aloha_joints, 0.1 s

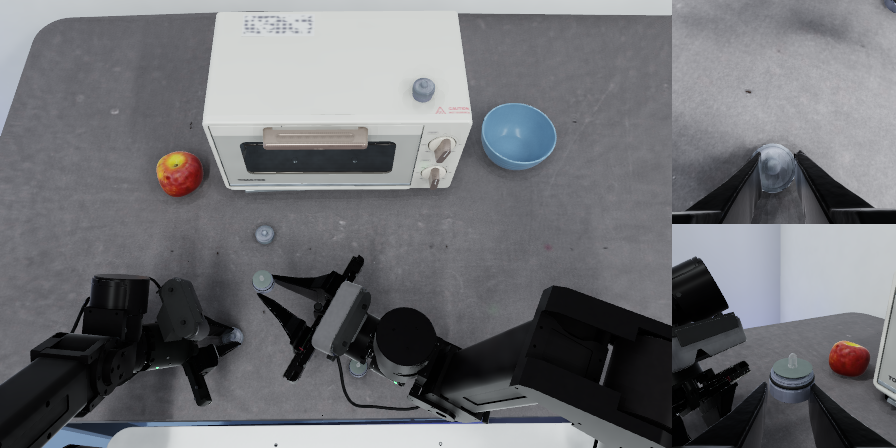R joints 62 110 31 79 2 -2, 228 101 141, 51 86 -1, 86 -51 0, 25. L joints -7 69 17 -13 35 51, 198 177 22, 26 -62 -74, -91 -40 1, 21. Camera 5 23 779, 44 0 -90, -2 -100 -1
[-0.126, 1.196, 0.299, -0.230, 0.608, 0.896, 0.23, 1.084, 1.927, 0.548, 1.377, 0.035, -0.029, 0.27]

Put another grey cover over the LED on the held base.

[-0.129, 1.198, 0.300, -0.221, 0.590, 0.893, 0.00, 1.084, 1.927, 0.548, 1.377, 0.035, -0.029, 0.00]
